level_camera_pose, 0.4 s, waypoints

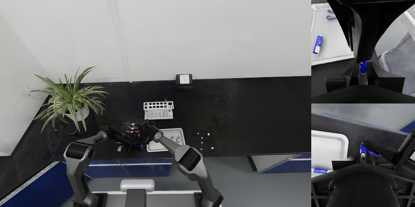R -111 828 355, -21 98 4, -95 -19 -24, 7. L -129 876 351, 74 65 -16, -17 -5 -98, 12. Camera 921, -2 77 63, 100 3 0
R472707339479598504405481476007 L468719338574565484483495402012

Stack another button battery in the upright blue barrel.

R472708339480598503405481476004 L468719338574565484483495402000
